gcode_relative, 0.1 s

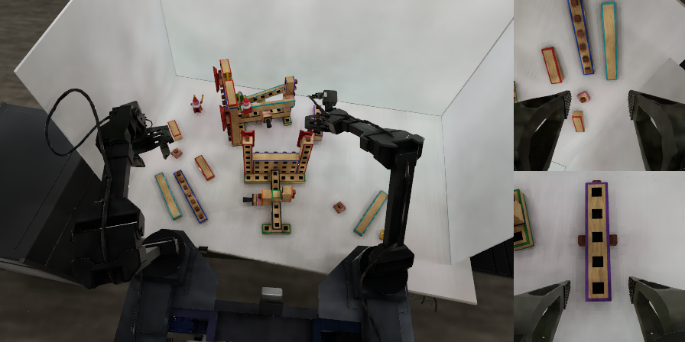R 541 -167 72, 49 1 -87, -1 -100 -2, 61. L 240 348 262, 10 1 -99, -45 89 -4, 55. Camera -197 31 996, 50 3 -87, 7 -100 1

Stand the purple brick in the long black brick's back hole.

T1 G91 G1 X-0.4 Y-0.3 Z-0.4 A0.0 B0.0 C0.0 S61.8
T2 G91 G1 X0.3 Y1.4 Z-0.6 A0.4 B0.0 C-1.0 S55.3
